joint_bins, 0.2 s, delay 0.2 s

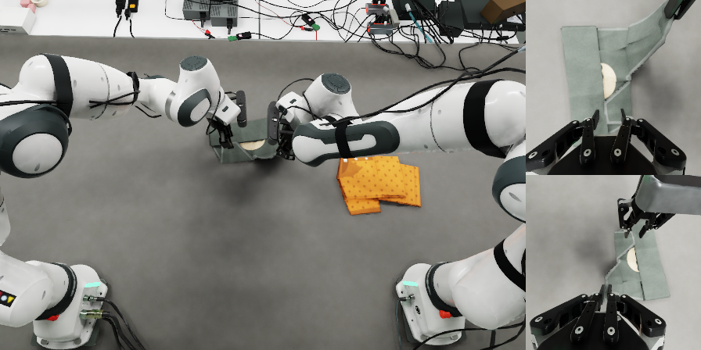R joints 28 18 16 -126 15 154 -58, 409 -81 123, 0 28 -96, 100 0 0, 11. L joints -21 37 -19 -106 -2 144 51, 488 88 50, -10 -20 -97, -99 -7 12, 49. Camera -49 4 1023, 39 -3 -92, -1 -100 3

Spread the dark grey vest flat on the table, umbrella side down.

128 128 128 128 128 128 128 0 126 130 130 128 128 132 126 140
